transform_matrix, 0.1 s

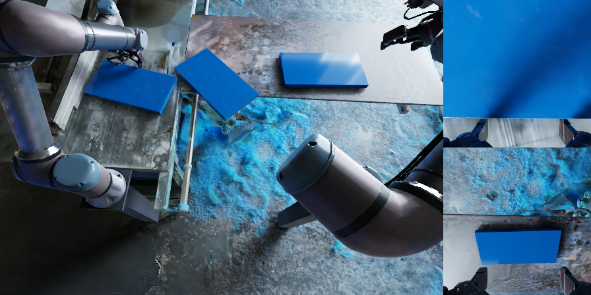R 375 -507 424, 47 1 -88, -2 100 1, 87. L 646 483 8, -1 0 -100, 22 97 0, 88. Camera -205 3 906, 42 0 -91, 4 -100 2
right matrix: -0.882 -0.016 0.471 0.375 -0.011 1.000 0.014 -0.507 -0.472 0.007 -0.882 0.424; gripper: 0.087
left matrix: -0.974 0.225 -0.006 0.646 0.225 0.974 0.000 0.483 0.006 -0.001 -1.000 0.008; gripper: 0.088

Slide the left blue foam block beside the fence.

left matrix: -0.981 0.193 -0.006 0.606 0.193 0.981 0.000 0.482 0.006 -0.001 -1.000 0.004
